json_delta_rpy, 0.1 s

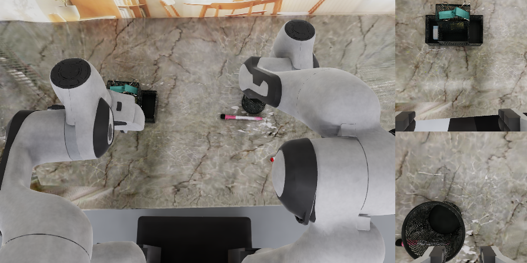R 538 -228 149, 0 0 -100, 1 -100 0, 31. L 335 225 291, -1 2 -100, 0 -100 -2, 74. Camera 48 -7 1126, 32 1 -95, 3 -100 0

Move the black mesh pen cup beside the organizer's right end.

{"right": {"grip": 0.41}, "left": {"position": {"x": -0.4, "y": -0.1, "z": -0.4}, "grip": 1.00}}
